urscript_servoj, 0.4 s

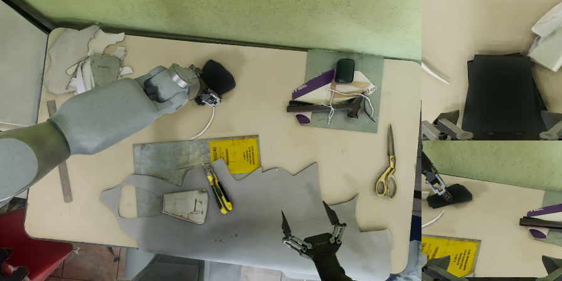R joints -121 73 70 136 20 -32 -38, 302 -323 197, 78 26 -57, 30 -95 -2, 102. L joints 165 85 -77 -55 67 -25 1, 624 -73 12, 28 -32 -91, 74 67 -1, 94. Camera 406 -91 914, 5 1 -100, 9 -100 0
servoj([-2.1060, 1.2655, 1.2225, 2.3655, 0.3552, -0.5540, -0.6714]) # right
rq_move(0) # right
servoj([2.8760, 1.4855, -1.3398, -0.9655, 1.1779, -0.4443, 0.0097]) # left
rq_move(19) # left

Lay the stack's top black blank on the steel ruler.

servoj([2.8733, 1.4863, -1.3380, -0.9674, 1.1777, -0.4442, 0.0100]) # left
rq_move(52) # left
